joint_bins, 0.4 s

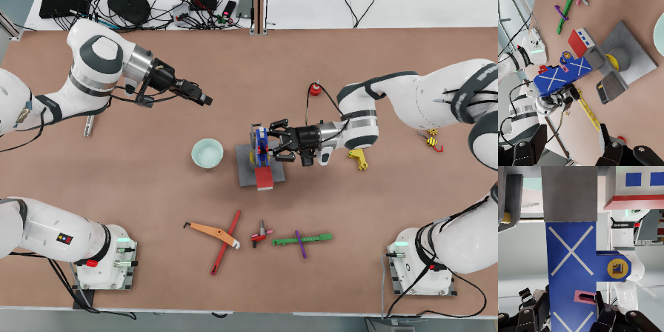R joints 27 16 13 -142 119 103 18, 289 -1 234, -14 99 2, -99 -14 -1, 56. L joints -19 -14 -6 -139 -65 119 -134, 373 162 335, -15 -78 -61, 49 47 -73, 62. Camera -124 9 1060, 38 3 -93, 2 -100 -3

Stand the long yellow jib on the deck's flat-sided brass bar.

127 128 129 128 128 128 128 162 128 128 128 128 128 128 128 178
